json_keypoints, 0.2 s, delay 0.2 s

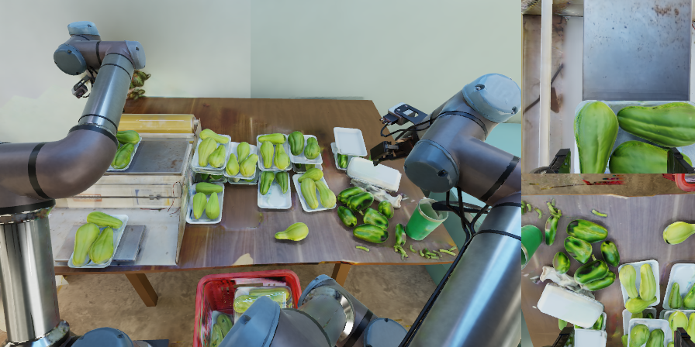R 372 -370 420, 47 0 -88, 3 100 2, 88. L 744 483 291, -5 0 -100, -100 1 5, 86. Camera -128 -4 898, 69 -4 -72, -3 -100 3
{"right": {"points": [315.6, -370.7, 525.5, 370.8, -423.9, 418.7, 373.6, -316.4, 420.7]}, "left": {"points": [749.3, 482.7, 410.8, 690.8, 483.7, 293.4, 796.4, 482.7, 288.4]}}

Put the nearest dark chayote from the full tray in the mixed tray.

{"right": {"points": [315.6, -370.7, 525.6, 370.8, -423.9, 418.8, 373.6, -316.4, 420.7]}, "left": {"points": [649.5, 445.6, 479.0, 589.7, 446.5, 361.9, 697.1, 445.5, 356.4]}}
